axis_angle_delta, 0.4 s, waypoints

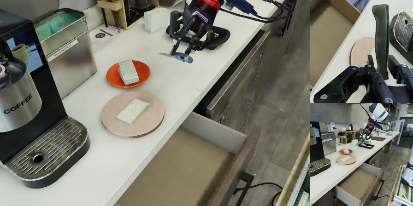R 446 79 390, 7 72 -69, 73 43 53, 30. Camera 108 590 790, 47 -56 -68, -79 -61 -5

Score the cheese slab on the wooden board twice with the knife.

position: 5.6 -5.8 -5.1; rotation: -0.99 0.10 -0.05 32.2; gripper: 0.0
